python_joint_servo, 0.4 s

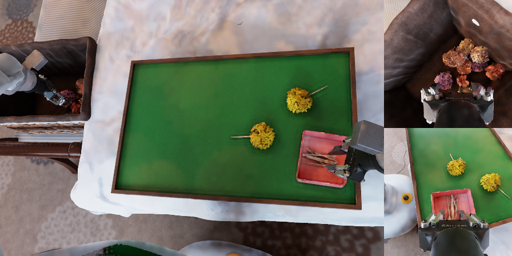R joints -113 -37 39 110 59 0 -25, 356 -224 118, 5 45 -89, 99 -12 -1, 31. L joints 152 41 -41 -47 -92 10 27, 462 666 -28, 15 15 -98, -53 -83 -21, 81. Camera 177 -186 914, 23 34 -91, 23 -93 -28
right.servo_j([-1.978, -0.654, 0.681, 1.925, 1.028, 0.005, -0.440])
right.gripper.move(0.031)
left.servo_j([2.661, 0.722, -0.707, -0.820, -1.611, 0.168, 0.476])
left.gripper.move(0.081)

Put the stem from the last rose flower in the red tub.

right.servo_j([-1.784, -0.603, 0.602, 1.920, 1.021, 0.038, -0.593])
right.gripper.move(0.090)
left.servo_j([2.231, 0.643, -0.534, -1.126, -1.495, 0.269, 0.443])
left.gripper.move(0.082)
